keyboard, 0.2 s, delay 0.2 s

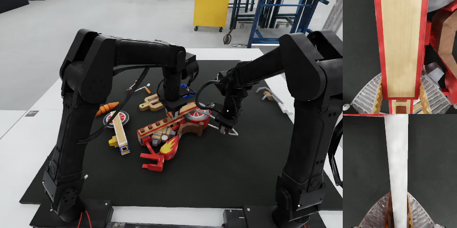R 205 530 513, 0 100 8, 62 -6 78, 13. L -7 458 528, -4 99 9, 53 10 -84, 31. Camera 566, -1 66 76, 100 1 0

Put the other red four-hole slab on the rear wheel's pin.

R> x13 L> a2 f5 s3 k1 j1 x31
